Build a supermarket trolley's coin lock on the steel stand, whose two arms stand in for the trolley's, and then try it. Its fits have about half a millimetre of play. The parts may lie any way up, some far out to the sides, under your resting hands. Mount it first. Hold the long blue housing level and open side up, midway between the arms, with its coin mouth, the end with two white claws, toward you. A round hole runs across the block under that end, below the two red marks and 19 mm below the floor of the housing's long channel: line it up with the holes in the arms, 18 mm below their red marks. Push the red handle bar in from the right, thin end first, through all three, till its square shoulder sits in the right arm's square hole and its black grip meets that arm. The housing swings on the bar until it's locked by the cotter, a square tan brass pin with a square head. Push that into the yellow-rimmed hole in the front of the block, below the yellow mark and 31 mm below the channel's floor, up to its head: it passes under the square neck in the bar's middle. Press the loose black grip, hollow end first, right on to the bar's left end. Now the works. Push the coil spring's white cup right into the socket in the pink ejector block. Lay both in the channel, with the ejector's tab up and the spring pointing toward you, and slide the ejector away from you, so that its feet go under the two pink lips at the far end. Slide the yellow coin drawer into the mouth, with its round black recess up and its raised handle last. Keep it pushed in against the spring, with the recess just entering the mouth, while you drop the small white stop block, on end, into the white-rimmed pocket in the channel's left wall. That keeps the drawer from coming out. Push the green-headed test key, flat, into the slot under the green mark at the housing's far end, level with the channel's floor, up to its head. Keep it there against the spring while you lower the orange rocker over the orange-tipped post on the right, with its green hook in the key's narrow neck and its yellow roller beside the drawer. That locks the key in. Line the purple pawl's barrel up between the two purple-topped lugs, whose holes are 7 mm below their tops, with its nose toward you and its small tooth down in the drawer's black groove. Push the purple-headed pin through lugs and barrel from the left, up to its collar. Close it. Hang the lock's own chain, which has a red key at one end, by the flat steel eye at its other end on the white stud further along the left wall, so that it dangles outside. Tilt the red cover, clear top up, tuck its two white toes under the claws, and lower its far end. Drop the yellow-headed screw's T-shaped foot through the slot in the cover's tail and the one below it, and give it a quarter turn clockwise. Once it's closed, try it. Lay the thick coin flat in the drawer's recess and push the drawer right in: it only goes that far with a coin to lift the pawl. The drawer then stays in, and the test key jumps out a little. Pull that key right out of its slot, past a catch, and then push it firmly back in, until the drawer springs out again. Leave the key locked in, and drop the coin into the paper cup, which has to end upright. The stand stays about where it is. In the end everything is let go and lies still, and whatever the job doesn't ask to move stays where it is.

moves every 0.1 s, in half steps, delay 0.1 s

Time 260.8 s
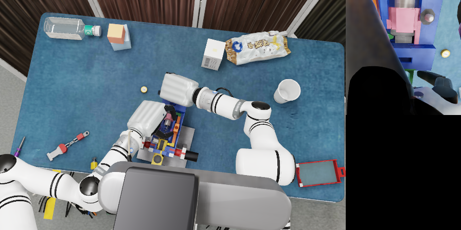C578 R504745322502599516403498523045e551657260 L502728293563576486521501598033e405688256

R507496513
R507496511
R505496510
R505496510
R505496512
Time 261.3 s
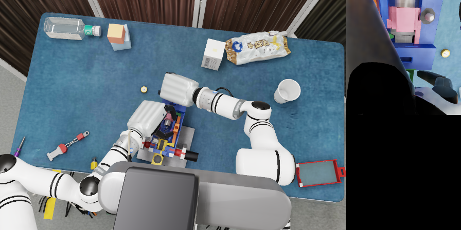C578 R504745322502599516403498523045e551655260 L502728293563576486521501598033e404689256

R505494513
R505494513
R505496512
R505496512
R505496512
R508468515502506500500 L475512513498490500500
R508442519502508500500 L450522525496482502500
R506442521504508500500 L452522523496484502500
R511468531504514502500 L452520521496484502500
R517482542504524504500 L442524522494480505500
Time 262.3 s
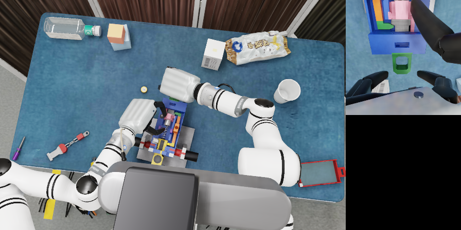C578 R505736325502599516404497528045e550649259 L493731298564576491510504599033e401689253

R519482548505528506500 L433530527494476505500
R514488533502518504500 L456520519496484502500
R514490535504518504500 L455518515496486502500
R519490544504524504500 L443522516496482502500
R521492546503528506500 L430528520496478504500
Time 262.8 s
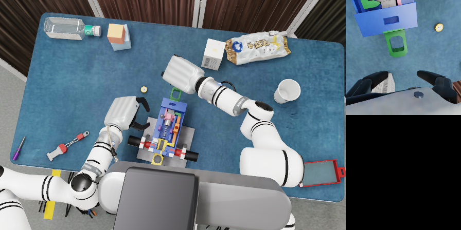C578 R507734332500598518410492543046e551648259 L481736302563578497495508600033e398690249

R516494533502518504500 L453518513496486504500
R519496526500518504500 L453518509496486504500e487494491
R524494534502524504500 L441520508496482502500
R528494539502528504500 L427528510496478504500
R521494526500518504500 L452518507498486504500
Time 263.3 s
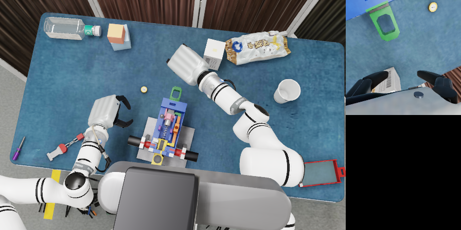C578 R511732341499598520422487561046e551649259 L464742305560579505477511597033e393690244

R522496522500518504496 L452516503496486504500
R531496527502524504500 L440518502496482504500
R535496528501526506500 L426522504496478504500
R524498520500518504500 L452514503498486502500
R526496519500518504500 L450512499498486504500
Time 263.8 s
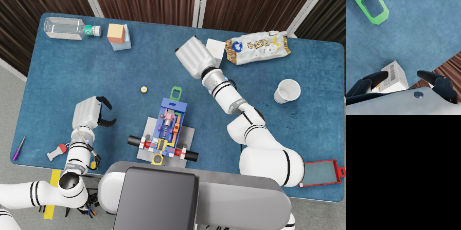C578 R516731346498598522433482572046e551649259 L451746306557582511464512592034e390690240

R529496523501522506500 L437512497496482504500
R533494527503526506500 L425514494497478506500
R524498518500518504500 L451508495498486502500
R522496514500516504500 L453506493498486502496e487488491
R532496517502522504500 L438506488496484504500e485486488
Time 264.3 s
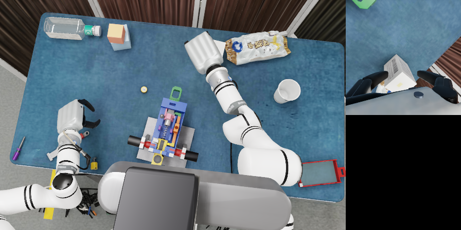C578 R522731350497597523447479582046e550650259 L437748305553583518451513586034e386689235

R536496516503526506500 L424508486495480509500
R523496510501516506500 L451504491498486504500
R523496508501516506500 L455502489498486502500
R537496508503522506500 L442502482496484504500
R541496508503526506500 L425500478497480506500
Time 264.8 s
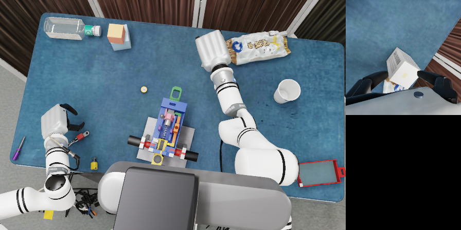C578 R530731352496597525464475590046e549651259 L422750302545586522438513577034e383687231

R525496507500516504500 L452500485498486504500
R523496506500516504500 L454500483498486504500
R535498506503522506500 L443500478498484504500
R539498506503526508500 L429502471497480506500
R526498503500516504500 L454500481498488504500
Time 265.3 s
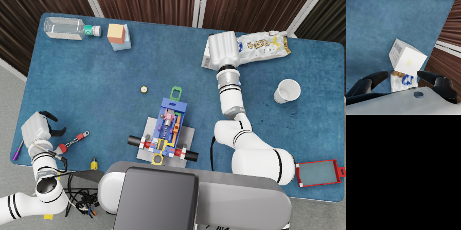C578 R538731353496596527483472595046e548652260 L407750296538589527427511567034e380685226

R526496499500516504495 L455504479498488504500
R534498496503522506495 L445506474498484504500
R540498494503526506500 L432508467497480506500
R526500495500516504500 L455506479499488506500
R525500493501516506500 L457510474499488506500
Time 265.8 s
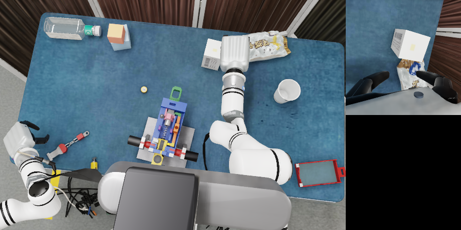C578 R544731352497596529498471596042e547652260 L396750291532590529419509558034e378684221

R535502490501522506500 L448516467497486506500e494494481
R543504487501524506500 L437520458497482506500e494492479
R525502491502516504500 L457512474498488504500
R529502489502518504500 L459514470497488506500
R537504484501522506500 L452516463497486506500
